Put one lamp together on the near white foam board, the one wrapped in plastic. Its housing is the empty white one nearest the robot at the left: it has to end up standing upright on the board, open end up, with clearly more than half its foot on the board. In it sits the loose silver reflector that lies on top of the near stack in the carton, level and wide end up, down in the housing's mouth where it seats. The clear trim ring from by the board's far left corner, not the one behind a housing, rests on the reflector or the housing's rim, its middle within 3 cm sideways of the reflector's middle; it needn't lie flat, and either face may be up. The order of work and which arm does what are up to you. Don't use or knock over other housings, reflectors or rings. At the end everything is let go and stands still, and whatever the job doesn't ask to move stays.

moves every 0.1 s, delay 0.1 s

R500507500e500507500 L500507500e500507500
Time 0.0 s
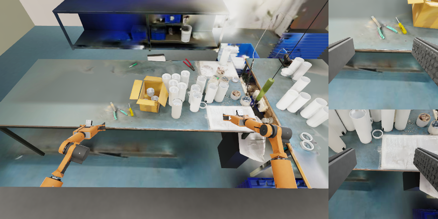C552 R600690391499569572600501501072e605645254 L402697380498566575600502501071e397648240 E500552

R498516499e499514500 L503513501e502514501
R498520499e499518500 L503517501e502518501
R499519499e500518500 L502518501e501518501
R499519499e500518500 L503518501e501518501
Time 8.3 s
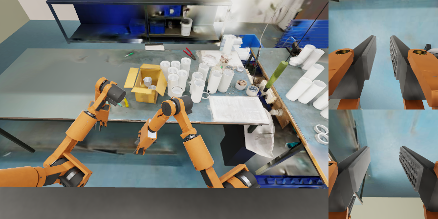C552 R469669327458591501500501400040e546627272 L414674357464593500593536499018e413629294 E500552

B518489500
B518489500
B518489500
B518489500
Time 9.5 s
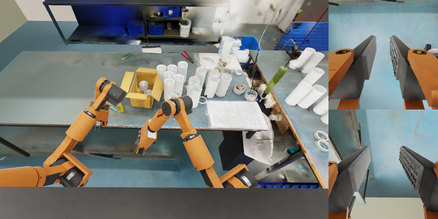C552 R469669327458591501500501400040e546627272 L414674357464593500593536499018e413629294 E500552

B518489500
B518489500
B518489500
B518490500
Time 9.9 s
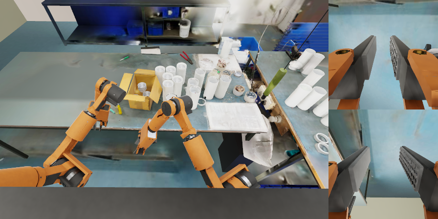C552 R469669327458591501500501400040e546627272 L414674357464593500593536499018e413629294 E500552

B517490500
B517490500
B517489500
B518489500
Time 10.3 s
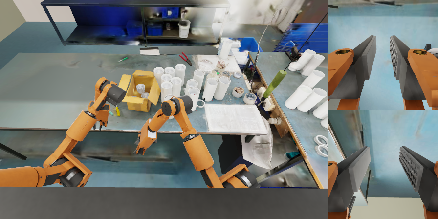C552 R469669327458591501500501400040e546627272 L414674357464593500593536499018e413629295 E500552

B518489500
B518489500
B518489500
B518489500
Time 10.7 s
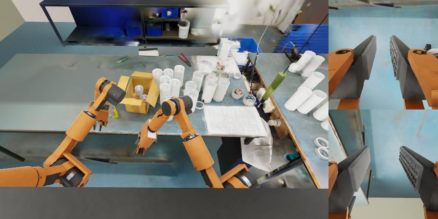C552 R469669327458591501500501400040e546627272 L414674357464593500593536499018e413629294 E500552

B518490500
B518490500
B518490500
B517489500
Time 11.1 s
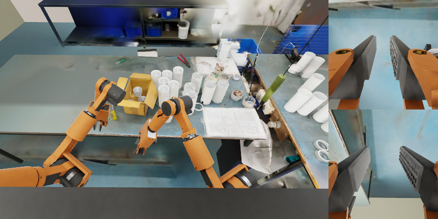C552 R469669327458591501500501400040e546627272 L414674357464593500593536499018e413629294 E500552

B517489500
B517489500
B518489500
B518489500
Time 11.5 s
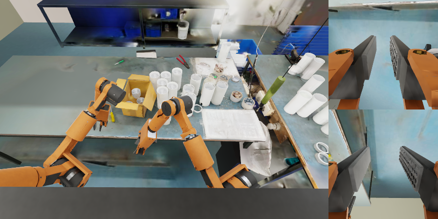C552 R469669327458591501500501400040e546627272 L414674357464593500593536499018e413629294 E500552

B518489501
B518489500
B518490500
B518490500
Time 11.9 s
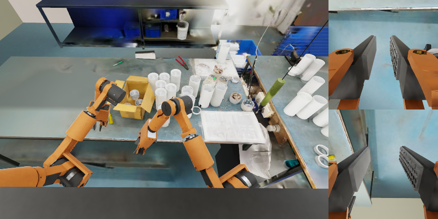C552 R469669327458591501500501400040e546627272 L414674357464593500593536499018e413629294 E500552

B518490500
B518489500
B518489500
B518489500
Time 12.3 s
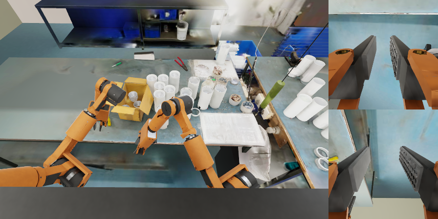C552 R469669327458591501500501400040e546627272 L414674357464593500593536499018e413629294 E500552

B518489500
B517489500
B517489500
B517490500
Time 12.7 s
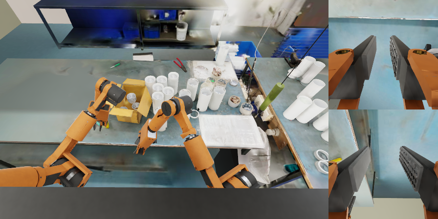C552 R469669327458591501500501400040e546627272 L414674357464593500593536499018e413629295 E500552

B518490500
B518490500
B518489500
B518489500
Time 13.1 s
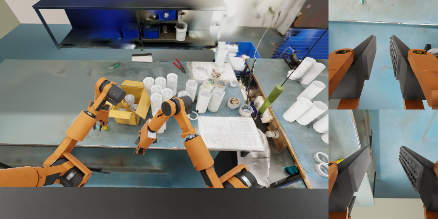C552 R469669327458591501500501400040e546627272 L414674357464593500593536499018e413629294 E500552

B518489500
B518489500
B518489500
B518489500
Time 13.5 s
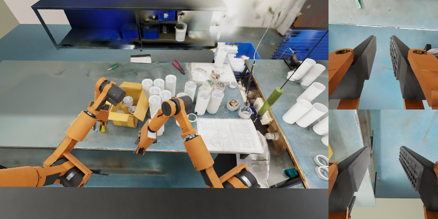C552 R469669327458591501500501400040e546627272 L414674357464593500593536499018e413629294 E500552

B517490500
B517490500
B517490500
B518489500
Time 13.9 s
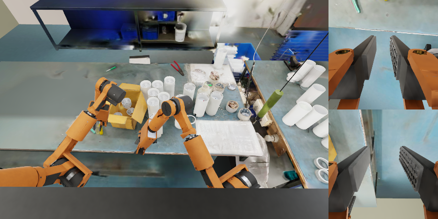C552 R469669327458591501500501400040e546627272 L414674357464593500593536499018e413629295 E500552

B518489500
B518489500
B518489500
B518489500
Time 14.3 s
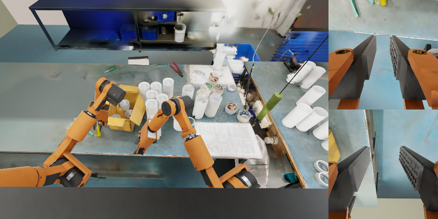C552 R469669327458591501500501400040e546627272 L414674357464593500593536499018e413629294 E500552

B518489500
B518490500
B518490500
B518490500
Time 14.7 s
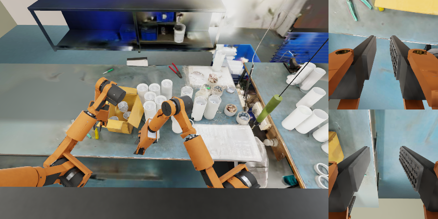C552 R469669327458591501500501400040e546627272 L414674357464593500593536499018e413629294 E500552

B517489500
B517489500
B517489500
B518489500
